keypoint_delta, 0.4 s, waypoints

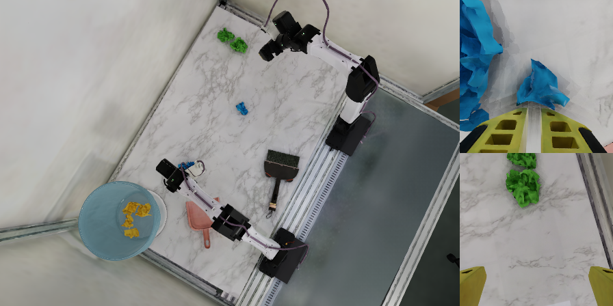R 162 1195 615, -36 87 34, 69 0 73, 88. L -188 1330 64, -1 100 3, 66 3 -75, 7. Camera 1344, 0 99 14, 100 0 0

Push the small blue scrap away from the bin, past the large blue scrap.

R500500500497501497503500503 L505496494513499501518501494
